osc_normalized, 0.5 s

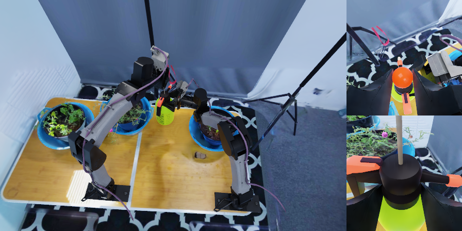R 452 69 193, 22 97 4, 98 -22 -2, 59. L 460 67 351, 82 -44 -36, -47 -88 0, 32. Camera -133 -6 993, 52 3 -85, 7 -100 1

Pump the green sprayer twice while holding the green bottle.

[0.002, -0.002, 0.000, 0.000, 0.000, 0.000, -0.07, -0.006, 0.004, -0.347, 0.000, 0.000, 0.000, 0.56]
